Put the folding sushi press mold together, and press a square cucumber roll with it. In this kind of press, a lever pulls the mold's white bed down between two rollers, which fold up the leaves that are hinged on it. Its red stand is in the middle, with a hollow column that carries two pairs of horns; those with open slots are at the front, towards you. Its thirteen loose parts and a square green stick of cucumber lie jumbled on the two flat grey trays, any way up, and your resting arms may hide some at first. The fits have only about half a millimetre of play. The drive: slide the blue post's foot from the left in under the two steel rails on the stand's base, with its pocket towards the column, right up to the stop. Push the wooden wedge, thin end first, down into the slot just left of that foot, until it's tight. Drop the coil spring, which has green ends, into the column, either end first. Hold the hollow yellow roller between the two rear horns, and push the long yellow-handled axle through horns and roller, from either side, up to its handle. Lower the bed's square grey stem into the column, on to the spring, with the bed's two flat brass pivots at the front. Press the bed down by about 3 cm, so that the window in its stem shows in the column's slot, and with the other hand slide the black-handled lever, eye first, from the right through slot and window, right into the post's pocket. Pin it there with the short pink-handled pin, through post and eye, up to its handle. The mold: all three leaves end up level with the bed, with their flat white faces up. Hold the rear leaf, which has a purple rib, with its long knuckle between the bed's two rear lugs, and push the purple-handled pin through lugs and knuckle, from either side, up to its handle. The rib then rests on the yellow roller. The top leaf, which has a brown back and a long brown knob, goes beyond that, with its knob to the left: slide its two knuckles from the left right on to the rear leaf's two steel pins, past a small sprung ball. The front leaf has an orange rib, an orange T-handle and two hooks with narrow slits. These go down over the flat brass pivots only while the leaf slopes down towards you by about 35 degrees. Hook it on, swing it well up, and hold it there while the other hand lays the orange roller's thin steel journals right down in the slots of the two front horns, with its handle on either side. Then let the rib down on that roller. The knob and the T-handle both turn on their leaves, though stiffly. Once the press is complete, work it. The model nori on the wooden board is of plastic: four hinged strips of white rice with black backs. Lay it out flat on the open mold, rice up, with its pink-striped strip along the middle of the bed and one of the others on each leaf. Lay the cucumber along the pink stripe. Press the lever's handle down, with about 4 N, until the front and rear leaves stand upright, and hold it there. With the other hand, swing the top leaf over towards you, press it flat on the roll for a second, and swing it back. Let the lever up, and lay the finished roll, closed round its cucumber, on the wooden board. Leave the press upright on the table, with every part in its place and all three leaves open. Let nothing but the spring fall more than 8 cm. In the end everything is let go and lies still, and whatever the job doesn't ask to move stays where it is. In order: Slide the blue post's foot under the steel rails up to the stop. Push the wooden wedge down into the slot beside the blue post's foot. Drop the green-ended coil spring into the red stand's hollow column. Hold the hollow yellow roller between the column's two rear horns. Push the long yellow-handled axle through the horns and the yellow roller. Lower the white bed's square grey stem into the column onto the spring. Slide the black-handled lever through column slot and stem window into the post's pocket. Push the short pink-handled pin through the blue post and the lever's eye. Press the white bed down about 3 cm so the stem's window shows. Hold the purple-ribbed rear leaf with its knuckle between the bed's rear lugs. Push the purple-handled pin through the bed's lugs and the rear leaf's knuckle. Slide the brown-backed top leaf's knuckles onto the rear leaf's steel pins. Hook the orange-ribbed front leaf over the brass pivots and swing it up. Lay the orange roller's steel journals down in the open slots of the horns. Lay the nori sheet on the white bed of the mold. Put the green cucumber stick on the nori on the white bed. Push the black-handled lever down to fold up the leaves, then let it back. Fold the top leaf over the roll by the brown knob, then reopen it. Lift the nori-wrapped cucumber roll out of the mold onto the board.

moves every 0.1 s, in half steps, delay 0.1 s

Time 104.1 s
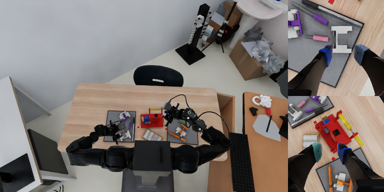C562 R529749350443575534553501585023e592710291 L459782330547586517534500406035e416705282

L517534508
L512526507
L507520507
L506516505
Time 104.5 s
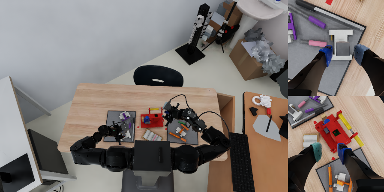C562 R529749350443575534553501585023e592710291 L462788331547587516534499406035e418710284

L502508506501500502464
L498502504501500502464
L499482506501500502479
L500464507502500499481
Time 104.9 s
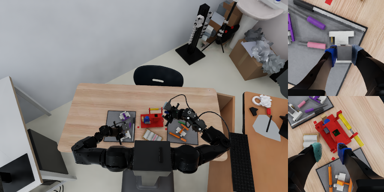C562 R529749350443575534553501585023e592710291 L463789331547587516534499406020e418711284

L499444506502500499481
L502430513504500499481
L503452512
L506478508
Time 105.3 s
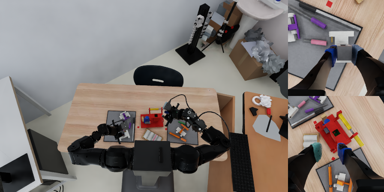C562 R529749350443575534553501585023e592710291 L462781330546587516534499406020e416706283

L503492505
L502494506
L502494506
L502494506
L502494506
L501494504
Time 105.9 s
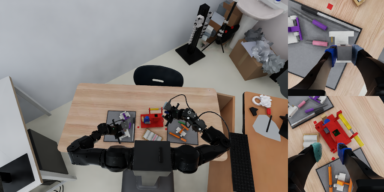C562 R529749350443575534553501585023e592710291 L462780331546587516534499406020e416705283

hold
hold
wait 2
L507494503504492485490
L515486507508486473490
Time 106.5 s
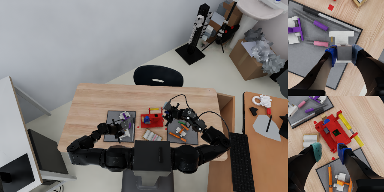C562 R529749350443575534553501585023e592710291 L463778332548586518534500406020e416705283

L514488503507484468490
L513490501507486468490
L514490500506486467490
L518490498505486465490
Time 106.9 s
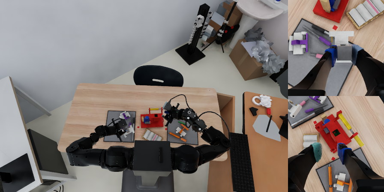C562 R529749350443575534553501585023e592710291 L468774334565570529543498410020e416704281

L516490499506486467490
L519490499506486467490
L517490500506484467490
L517490500507484464490
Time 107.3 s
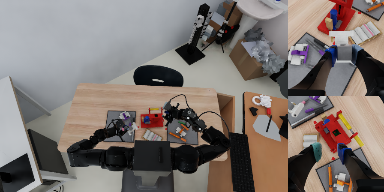C562 R529749350443575534553501585023e592710291 L471769336577550541550493414020e416706280

L517490500508486466490
L517490500506486467490
L517488500506486467490
L518486502508486466490
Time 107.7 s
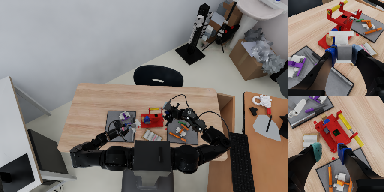C562 R529749350443575534553501585023e592710291 L475765337582526551556486418020e418712280

R481500494510508510500 L517486503508484466490
R463500489516514520500 L517488503508484466490
R451508475514514524500 L517488500508486466490
R451508475517514525500 L518486502507486464490
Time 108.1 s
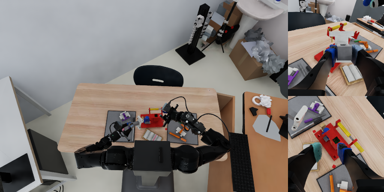C562 R524747350439565546559498581023e593711289 L479761339580502560559477423020e421719279

R449506475517514525500 L517486503507486464490
R445506472515514526500 L517486503508486466490
R443502473515512529500 L517488503508486466490
R446504474515512529500 L517486503508486466490
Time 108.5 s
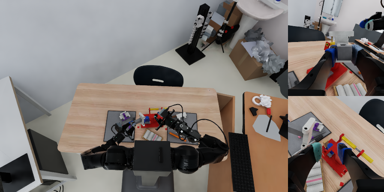C562 R516746348436546562569498572023e591717286 L482757340571478567559467427020e426727279

R449508479515514526500 L517488503508486466490
R452510479513514523500 L516488501507488468490
R468512485507510514500 L512494499504492481490
R477512494503504508500 L505500497502496492490
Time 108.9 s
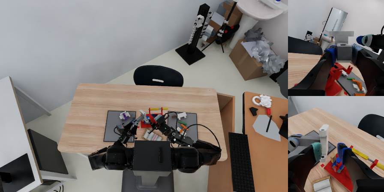C562 R507745345437526573576501565023e586725284 L486753341558459571557458429020e433734279

R481510504502502506500 L499504496e508508487
R480510506501502504500 L499506496e507506485
R483510504502502503500 L499508496
R483508504 L502506496
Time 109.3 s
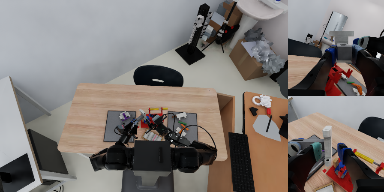C562 R503746346438521575577503563023e582729284 L485753342555457571558458430020e435735278

R483508504499502503500 L502504496
R485508506502502503500 L502502496
R487508502
R494508499
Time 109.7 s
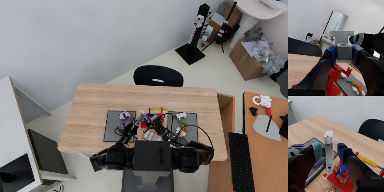C562 R501747347438519576578503562023e580731285 L486753341556458572557457430020e435735277

R495504496
R496504498e494506492
R496504498
R498504497
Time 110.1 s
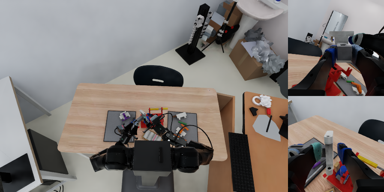C562 R500747347438518576578503562023e579731285 L486753341555458572557457430020e435736277

R499504498
R499504498
hold
hold
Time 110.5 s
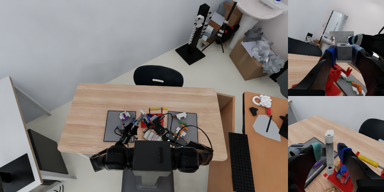C562 R500747347438519576578503562023e579732284 L486753341555458572557457430020e435736277

hold
hold
R490502510
R484502518
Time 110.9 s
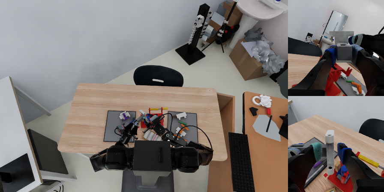C562 R500748347438519576578504562023e578732285 L486753341555458572557457430020e435736277

R482500520
R486500519
R489502515
R490500514
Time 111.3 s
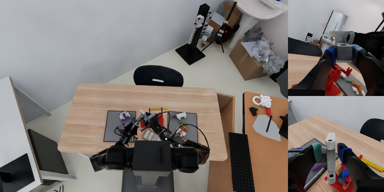C562 R497748350438519576578504562023e575734287 L486753341556458572557457430020e435736277

R493500512
R493500512
R492500513
R492498510
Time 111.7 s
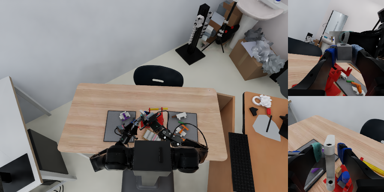C562 R495749352438519576578504562023e573735288 L486754341556458572557457430020e435736277

R496498505500500500476
R499498503500500500476
R498498501501498502486
R498498501501498502486
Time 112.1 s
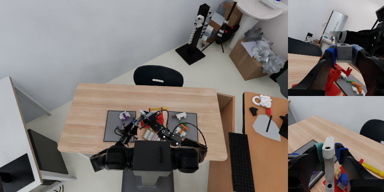C562 R495749353439519577578504562014e572735289 L486754341555458572557457430020e435736277

R497498499500498500486
L500500500500500500514
L500500500500500500512
L500500500500500500510
